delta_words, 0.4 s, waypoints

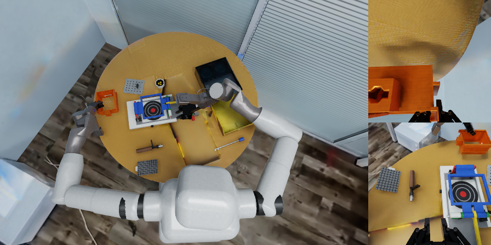R -27 984 363, -70 71 -13, -18 1 98, 18. L -490 1133 493, -13 73 67, -98 2 -20, 8. Camera 1227, 0 95 31, 100 0 0

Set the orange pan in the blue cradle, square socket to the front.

R right 0 close 1 L right 65 up 48 away 6 cw 1 tipright 1 close 8
